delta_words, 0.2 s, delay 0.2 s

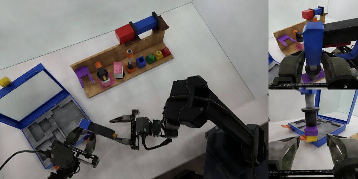R -91 674 89, -100 8 2, 2 4 100, 55. L -152 569 83, 34 26 90, 94 1 -35, 32. Camera 763, -1 94 35, 100 1 0

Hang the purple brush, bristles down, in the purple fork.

R left 25 up 1 near 3 tipaway 1 ccw 2 tipleft 1 close 1 L right 0 close 32
